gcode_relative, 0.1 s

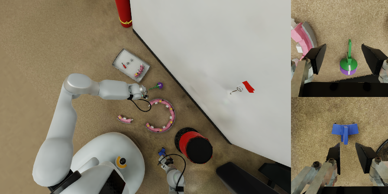R 237 -244 121, -1 9 -100, 99 16 0, 30. L 466 245 88, 26 -9 -96, 38 93 1, 66. Camera 382 164 1267, 4 5 -100, 76 -65 0

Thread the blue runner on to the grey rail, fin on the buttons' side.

T1 G91 G1 X-0.3 Y-0.2 Z-0.2 A0.0 B0.0 C0.0 S30.8
T2 G91 G1 X0.4 Y-18.2 Z0.2 A0.0 B0.6 C-1.0 S67.1
